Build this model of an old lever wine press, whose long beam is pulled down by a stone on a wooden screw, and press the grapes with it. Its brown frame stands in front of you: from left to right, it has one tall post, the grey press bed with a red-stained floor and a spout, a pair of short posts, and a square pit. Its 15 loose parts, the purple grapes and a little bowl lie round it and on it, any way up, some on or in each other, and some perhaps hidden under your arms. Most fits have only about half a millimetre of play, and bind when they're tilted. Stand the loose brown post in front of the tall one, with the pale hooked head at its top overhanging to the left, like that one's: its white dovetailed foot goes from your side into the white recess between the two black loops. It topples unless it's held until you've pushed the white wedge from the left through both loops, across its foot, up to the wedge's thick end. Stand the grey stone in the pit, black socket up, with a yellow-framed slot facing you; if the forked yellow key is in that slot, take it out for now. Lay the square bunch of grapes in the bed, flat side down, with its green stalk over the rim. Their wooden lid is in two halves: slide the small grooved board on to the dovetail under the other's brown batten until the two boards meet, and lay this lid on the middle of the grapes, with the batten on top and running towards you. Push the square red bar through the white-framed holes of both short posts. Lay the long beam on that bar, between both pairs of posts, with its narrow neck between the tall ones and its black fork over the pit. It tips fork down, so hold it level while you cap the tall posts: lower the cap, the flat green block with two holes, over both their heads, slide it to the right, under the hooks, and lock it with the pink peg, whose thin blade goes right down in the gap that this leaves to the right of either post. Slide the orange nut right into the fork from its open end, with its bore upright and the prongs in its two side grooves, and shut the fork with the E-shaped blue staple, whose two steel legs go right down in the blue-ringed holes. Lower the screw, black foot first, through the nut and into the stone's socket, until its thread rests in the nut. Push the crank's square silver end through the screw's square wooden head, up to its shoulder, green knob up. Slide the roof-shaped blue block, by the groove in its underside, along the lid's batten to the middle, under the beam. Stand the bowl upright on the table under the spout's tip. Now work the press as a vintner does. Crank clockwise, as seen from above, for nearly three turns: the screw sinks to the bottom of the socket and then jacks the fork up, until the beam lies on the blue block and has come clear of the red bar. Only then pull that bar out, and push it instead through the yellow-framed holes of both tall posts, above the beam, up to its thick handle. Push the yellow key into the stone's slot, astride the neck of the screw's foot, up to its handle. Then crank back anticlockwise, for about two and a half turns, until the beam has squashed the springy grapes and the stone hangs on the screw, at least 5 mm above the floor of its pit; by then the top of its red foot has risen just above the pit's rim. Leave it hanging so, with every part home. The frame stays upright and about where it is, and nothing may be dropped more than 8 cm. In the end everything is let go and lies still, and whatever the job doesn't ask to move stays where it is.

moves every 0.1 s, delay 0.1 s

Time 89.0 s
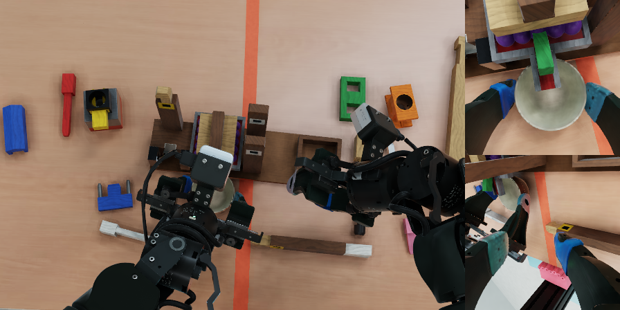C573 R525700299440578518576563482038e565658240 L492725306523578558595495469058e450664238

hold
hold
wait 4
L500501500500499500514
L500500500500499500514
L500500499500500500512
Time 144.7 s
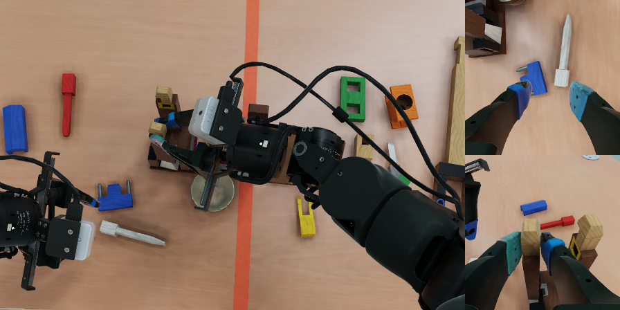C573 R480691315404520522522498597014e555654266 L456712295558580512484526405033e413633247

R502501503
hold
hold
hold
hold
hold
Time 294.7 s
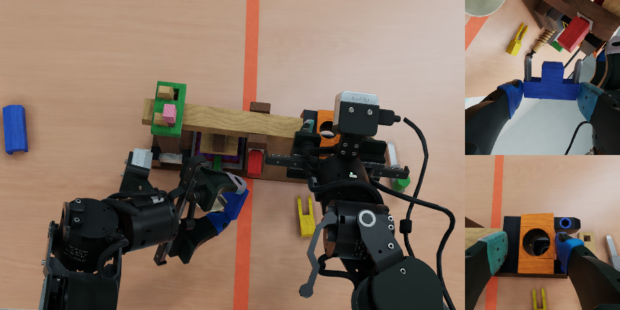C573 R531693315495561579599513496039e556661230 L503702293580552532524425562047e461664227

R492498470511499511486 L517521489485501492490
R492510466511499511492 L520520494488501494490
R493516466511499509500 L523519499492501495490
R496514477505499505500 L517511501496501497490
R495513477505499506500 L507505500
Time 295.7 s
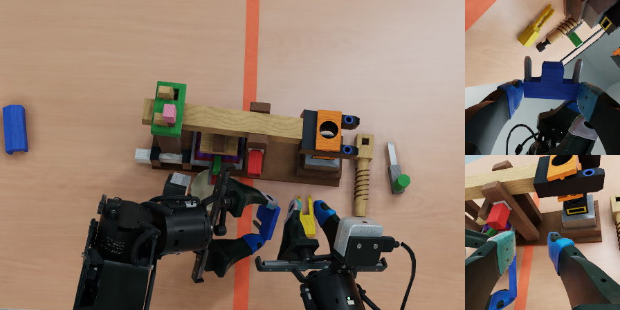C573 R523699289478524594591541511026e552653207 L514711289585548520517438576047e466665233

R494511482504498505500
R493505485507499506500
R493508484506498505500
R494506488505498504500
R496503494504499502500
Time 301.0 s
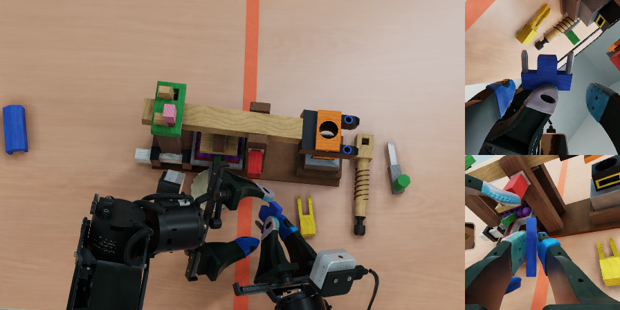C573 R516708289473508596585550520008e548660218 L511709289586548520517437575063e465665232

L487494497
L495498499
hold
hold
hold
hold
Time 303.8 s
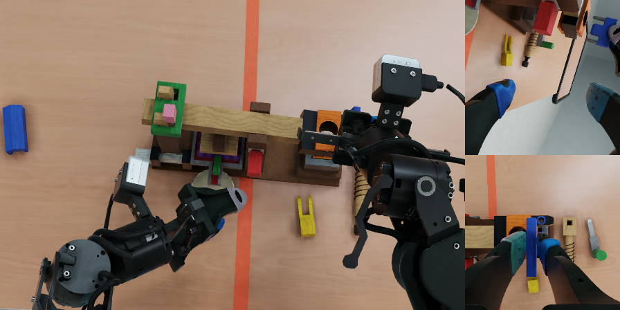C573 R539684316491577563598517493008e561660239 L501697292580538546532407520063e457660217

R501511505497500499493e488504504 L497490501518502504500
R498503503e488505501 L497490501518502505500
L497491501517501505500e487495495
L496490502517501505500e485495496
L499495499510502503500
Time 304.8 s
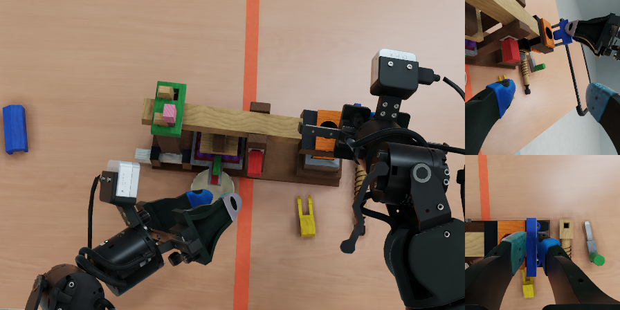C573 R539687317492579561598516493008e557661240 L497688295579520558543414472063e451657213

L499496499510502503500
L501500498504501501500
L501501499
L501501499
hold
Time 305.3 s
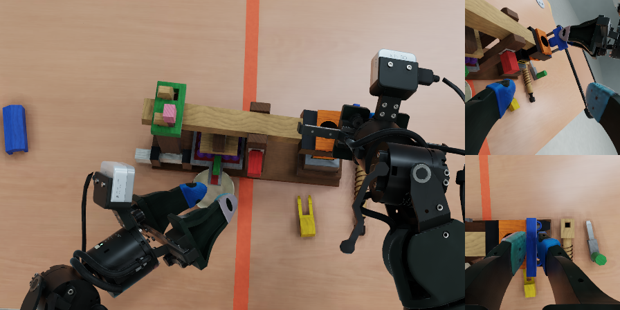C573 R539687317492579561598516493008e557662240 L497687296579517559544418464063e449656214

hold
hold
hold
hold
R501502499499499498493
R502505498499498497493
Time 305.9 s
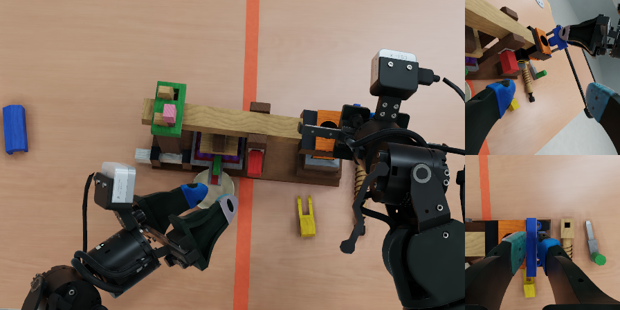C573 R539687317492579561599516493008e556662240 L497687295579517559544418464063e449656214

R501504499
R500503499
hold
hold
R500502500
R499503501
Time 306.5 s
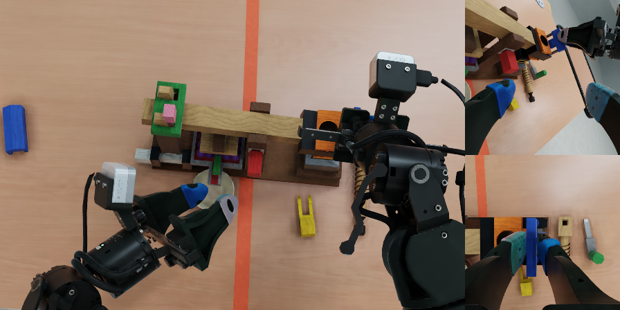C573 R539688317492580560599514494008e557662240 L497687295579517559544418464063e449656213

R498504501
R498504500
R498504500
R498504500
R499503500
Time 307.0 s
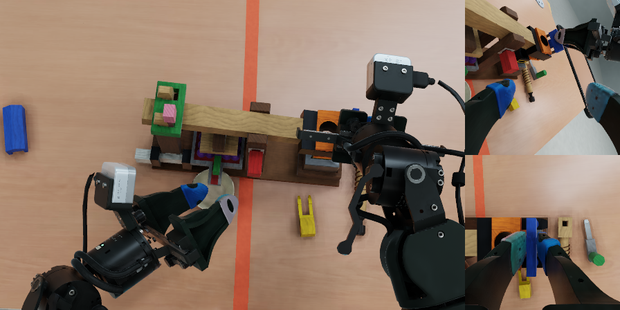C573 R539690317493580560599513494008e556662240 L497687295579517559544418464063e449656213

hold
hold
hold
R499503500
R499505500
R499506500
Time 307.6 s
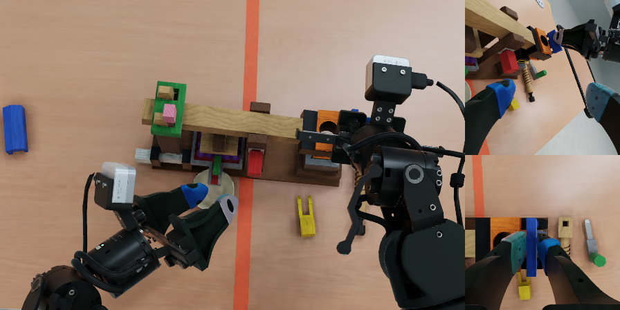C573 R539691317493580560599513494008e556662239 L497687295579517559544418464063e449656213

R498506500
R498506500
R498506499501499501493
R499503499
R499502499
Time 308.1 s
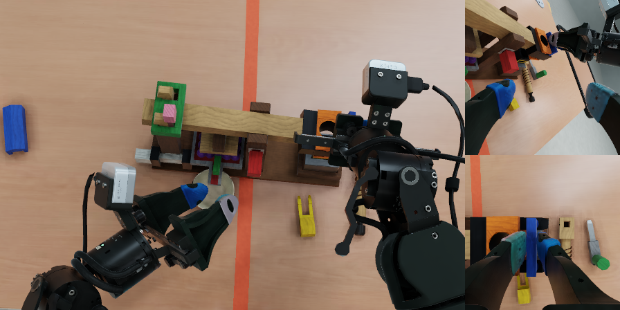C573 R539693317492579561599514495008e556662239 L497687295579517559544418464063e449656213

R499502499
hold
hold
R499502499
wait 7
R500501499499500500514
R500501499499500500511
R500501500500500500508
R498500500
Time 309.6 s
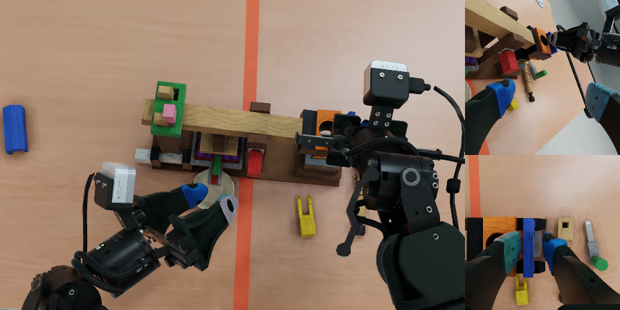C573 R539693317493579561599513495017e556662238 L497687295579517559544418464063e449656213

R498501499
R498501499
R500492494 L487507504498498505495
R501483489 L473514507496495511495
R504481490501501499500 L471514508497495511500
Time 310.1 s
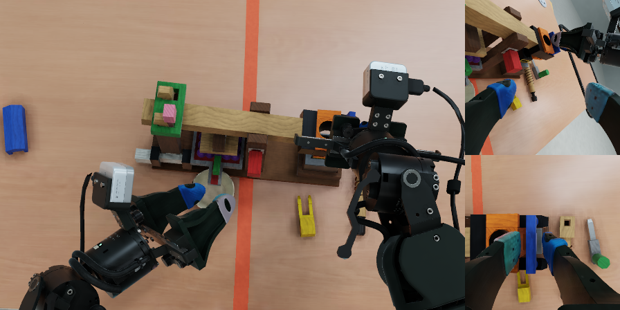C573 R538693315491580560599514496017e556662237 L494689296577521560548419466061e448656214

R513489487506502497522 L471513508497495511500
R518499478507502497522 L469514510496494512500e485497505
R519505473505502496512 L469512511497494511500e485497505
R515514481505502496500 L472510510498495510500
R513525488506502496500 L471511510498494510500
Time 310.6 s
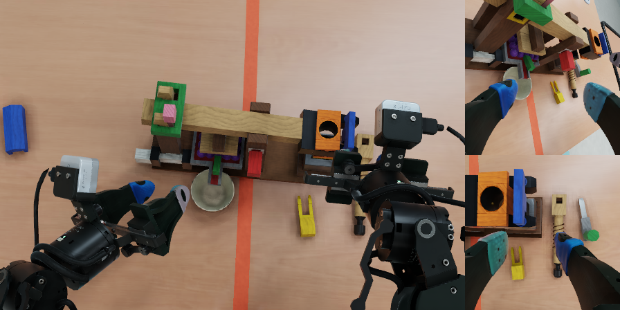C573 R542692305493575566599513496038e558659225 L479696300565540565566429477059e442654215

R513533488504502496500 L469512510497494510500
R510523491502502497500 L480507507498496507500
R508522494503501497500 L479507508498496507500
R508527496506501497500 L474510509498496509500
R509536491504501497500 L467512511497494511500
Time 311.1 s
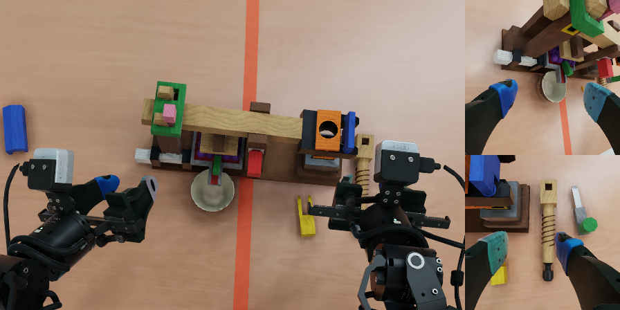C573 R545706300497570571599510495038e556658219 L466702303553551568578439485059e440654217

R507535499503501497500 L466513511496494512500
R506532508503501497500 L465513511496494512500
R505523514504500497500 L469511510497494511500
R505510511502500497500 L469511510497494511500
R503501506 L467512510497493511500
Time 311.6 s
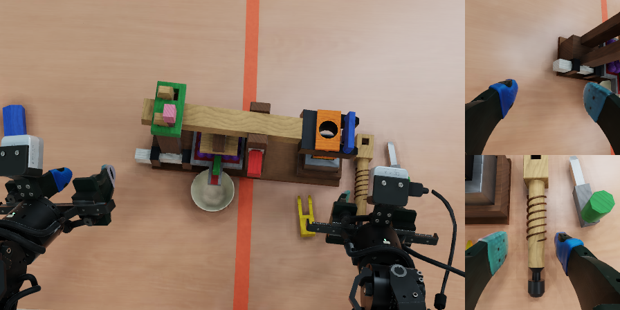C573 R546721300499568573599508494038e553660221 L452708307536563569588454496059e438655221

R502496506 L469511510497494510500
R502496505 L469512510497494510500
R503496506 L466512511497494512500
R503496506 L471511510497494510500
R502497504 L472511510498494510500
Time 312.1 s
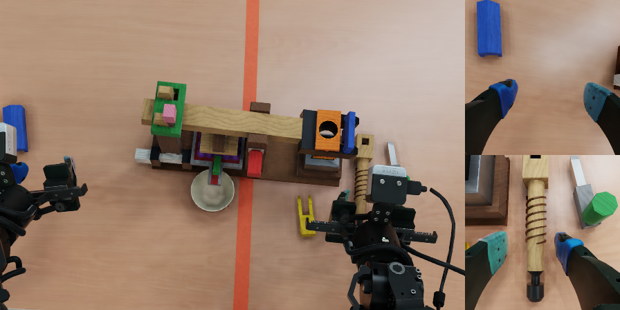C573 R546721301499568573600507494038e552660222 L434715311514573567596473509059e436656227

R502498502 L473511511498495510500
R502499501 L474510510497495509500
R502499501 L482506508498496506500
L489507508499497504500
L492508509500498503500
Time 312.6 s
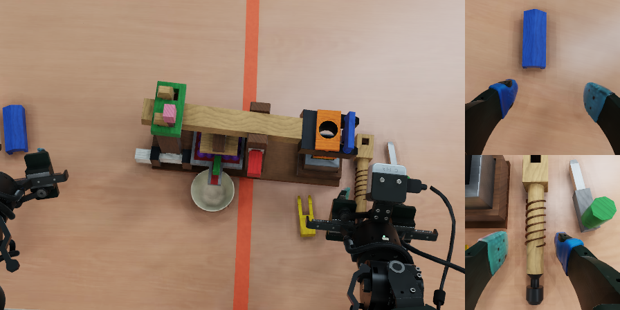C573 R546721301499568573600507494038e552660222 L425719314500576565598486516059e436658233

L494508509
L496507507500499501500
L497506506
L498504507500499501500
L498504507
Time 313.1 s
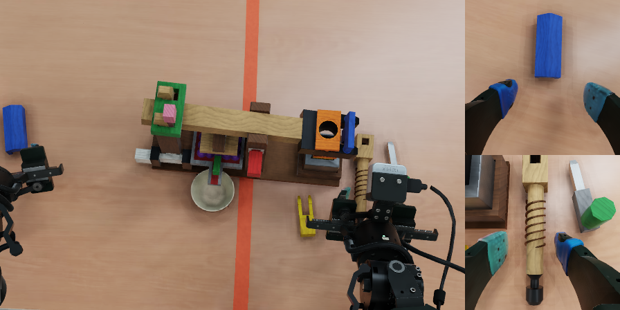C573 R546721301500568573600507494038e552660222 L421723317496577564598491518059e437659238

L498504506500499501500
L498504505
L500501504
L501500503
L501499503
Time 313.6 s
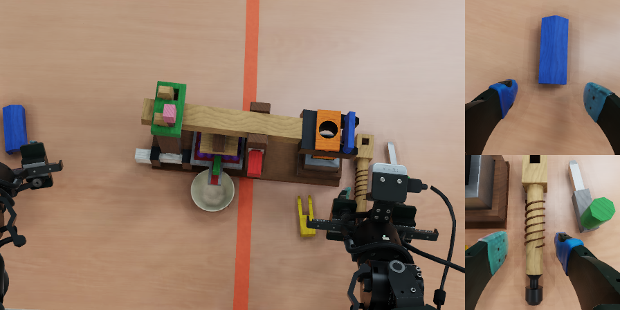C573 R547721301500568574600507494038e553660222 L420725319494577564598492519059e437659240

L501499503
L501499503
L501499502
L501499502
hold
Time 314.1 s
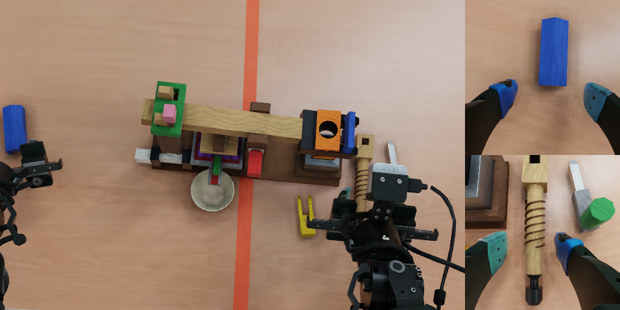C573 R547721301500568574600507494038e552660223 L420724319494577564598492519059e437659241

hold
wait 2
R500506505 L500505505
R499511511 L499511509
R499512512 L499513510
R497511511 L498513507
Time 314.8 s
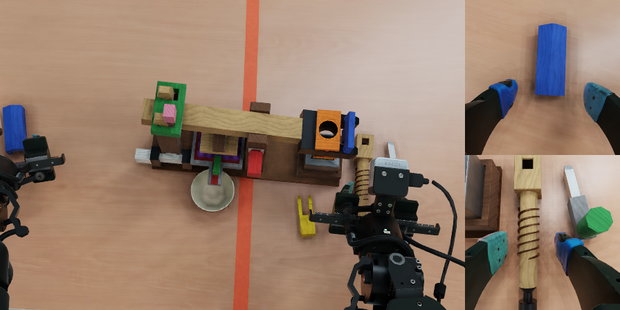C573 R548723305501567574600506493038e552661226 L420727322494576564598492519059e438659244

R497508507 L498509505
R496506505 L499507503
R496503502500499502461 L499503502500499501460
R496502500500499502461 L500502500500500500460
R497501499500500501476 L500501499500500500460
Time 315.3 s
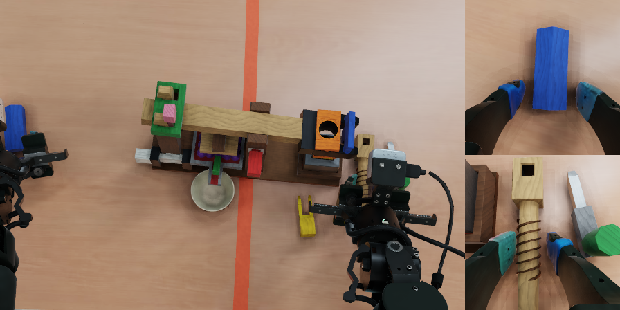C573 R548725307500567574600506494020e551662229 L420730324494576564598492519028e440659249

R497501499500500501480 L499501499500499500474
R497501499500500501480 L499500499499500500474
R497501499500500501480 L500500499500500500474
R499497495 L497496499
R501493491 L496492497499499500490
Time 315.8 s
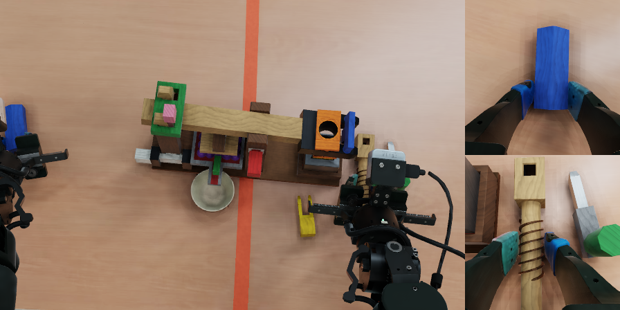C573 R547725307500567574600507494020e551662228 L420729325494576565598492518027e439659248

R501487486 L497485498
R503483484 L496480499
R502488490 L498486500
R502495496 L498494500
R503498499 L498500498
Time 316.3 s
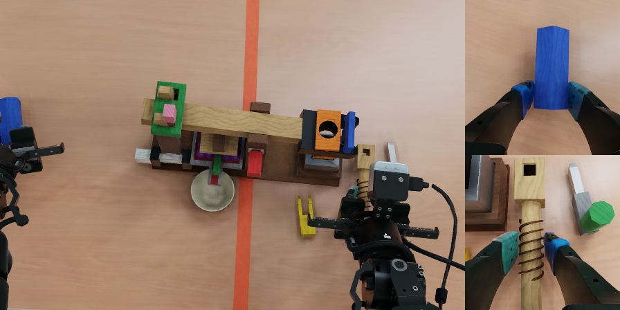C573 R547720302499567574600508495020e553660223 L420724324494576564598492518027e438659245

R503499500 L498500498
R503500499 L498500498
R503500499 L498500499
R503500499 L498499499
hold
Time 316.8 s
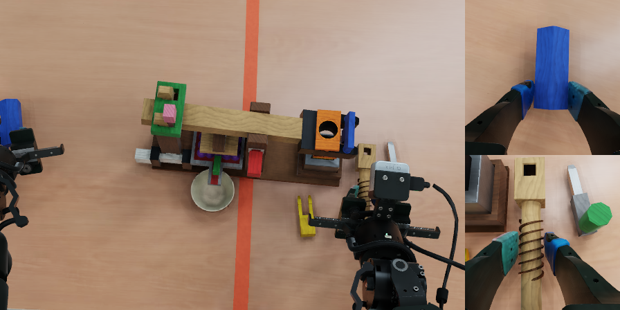C573 R547720302499567574600507494020e553660222 L420724324494577564598492519027e438659245

hold
hold
hold
R498491490499495501490 L510494491500501500490
R496482479499490503490 L520487482500503500490
R496480476499489504490 L524486479500504500490
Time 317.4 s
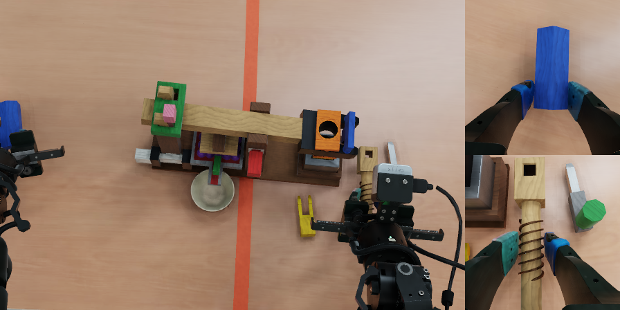C573 R547718300496568573600508498020e555659220 L422722322494577564598492519027e438659242

R495479477499489504490 L524484480500504500490
R495476478499488504490 L525483480500504500490
R495475478499487504490 L526483478500504500490
R496473483500487503490 L527484478500504500490
R496470489501487503490 L528485479500504499490
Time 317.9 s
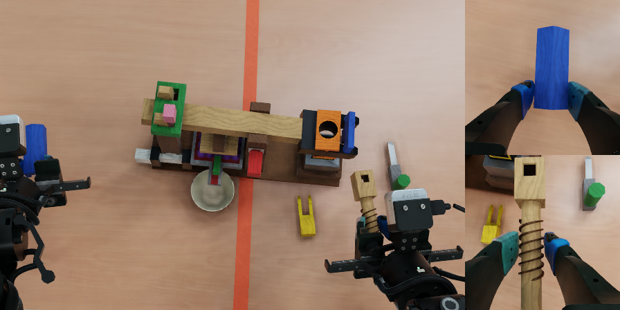C573 R546706288475568569597516519020e566648210 L434714309498578563599493513027e437657227

R496468492501487503490 L530486479500504499490
R498480495501492502490 L520492486500503499490
R495481503501492502490 L523494487500503499490
R491476509500489503490 L528492484500504500490
R491469514502487503490 L535491480500505499490
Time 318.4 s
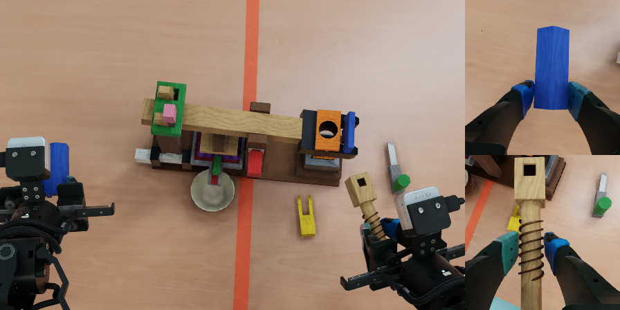C573 R545694287460567562591521536020e573643210 L445709301501577563599493508027e439654219

R485475521503489503490 L536494482500504499490
R479483524502491502490 L537496485500504499490
R476487526501492503490 L539498487499504498490
R485492516501495502490 L539498492500504499490
R494496507 L541499497500504499490
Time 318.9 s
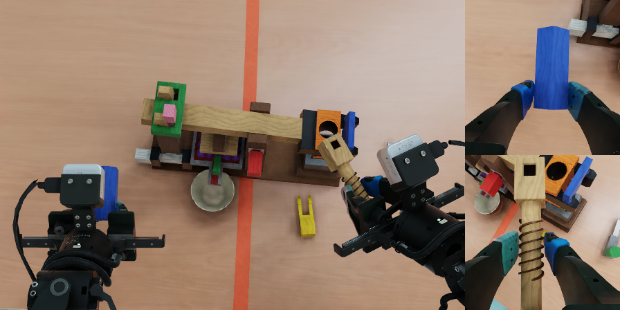C573 R538686297450564558585522548020e576645218 L459707294504578563600493502027e443654214

R497501500 L540499499500504498490
R498501499 L539498504501504499490
R498501500 L539499506500503499490
R498501500 L539500507500503499490e525511510
R498500500 L524500505e517507506
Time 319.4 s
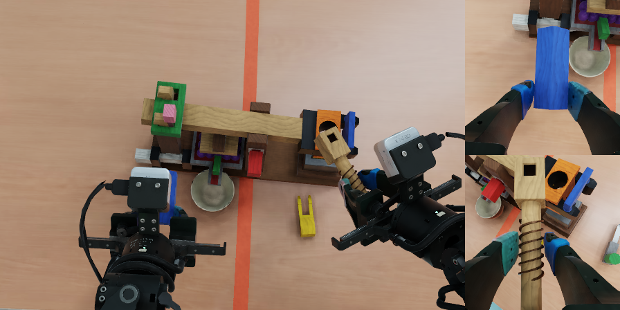C573 R537685297449564558584523549020e576646220 L479707294509578562600492496027e451658216

L520501505500502499490
L519501507500503500490
L521499508
L517499506
L514499505500502500490
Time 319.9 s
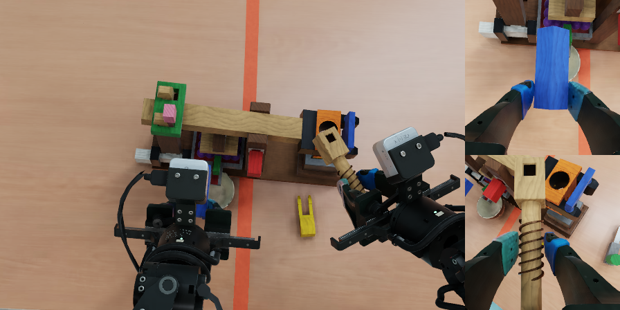C573 R537685297449564558584523549020e576646220 L488707297511578561599491494027e457661220

L510499503
L507499505
L506500507
L507499508
L506499508
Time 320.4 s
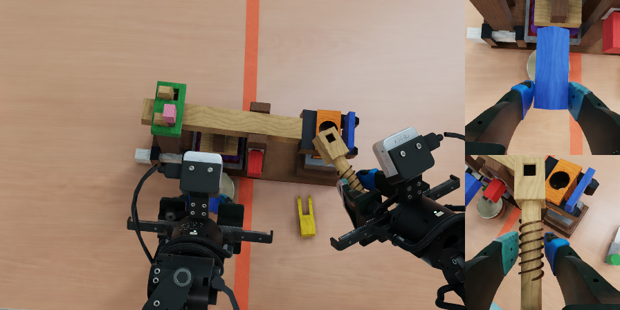C573 R537685297449564557584523549020e576646220 L490707298512579561599491493027e459662222

L507499508e499503511
L505499506e497503509
L504499503
hold
hold
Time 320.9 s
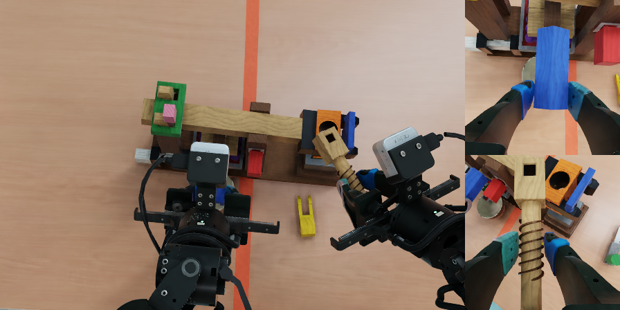C573 R537685297449564557584523549020e576646220 L492707301512578561599491493027e460663225

hold
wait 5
L498501502502500501490
L495502504504500502490
L496501503503500502490
L498501500
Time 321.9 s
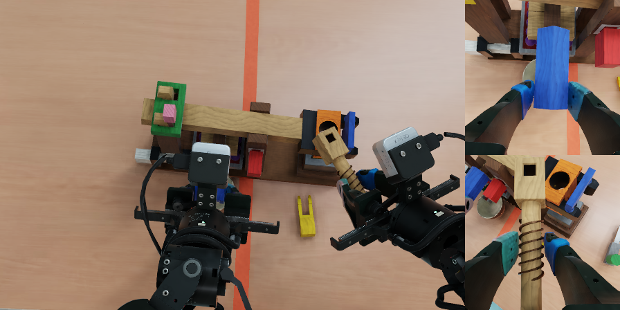C573 R537685297449564557584523549020e576646220 L492707301511577563599492492027e460663225

hold
hold
L501499500
L502499501500500499490
L502499501
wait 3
L500500502
L499500504
L500500505
L500500505
L501500505
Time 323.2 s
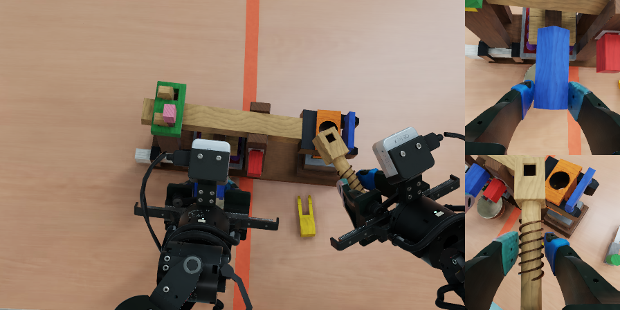C573 R537685297449564557584523549020e576646220 L492707303511576564599493492027e460663226

L501500505
L500500503
hold
hold
hold
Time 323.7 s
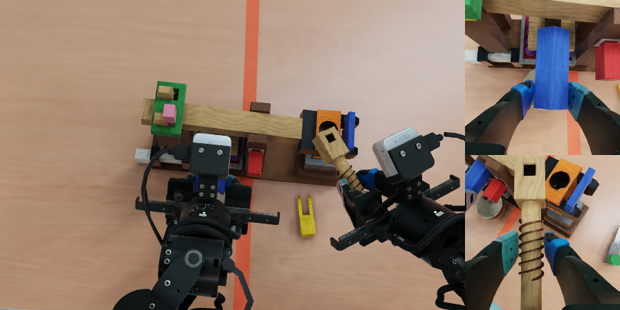C573 R537685297449564557584523549020e576646220 L492707304511576564599493492027e460664228

L500500504
L501500509
L501499508
L501500507
L501501506
L501500507
